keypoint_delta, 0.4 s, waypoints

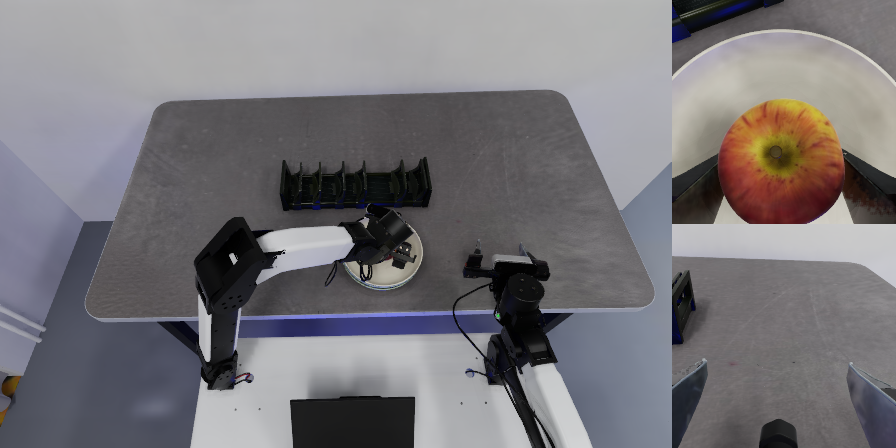R 342 785 435, 13 21 97, 99 -2 -13, 85. L 87 838 470, 22 83 52, 92 0 -39, 63. Camera 904, -2 84 54, 100 3 0

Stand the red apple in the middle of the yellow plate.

L500500500520500492479500509
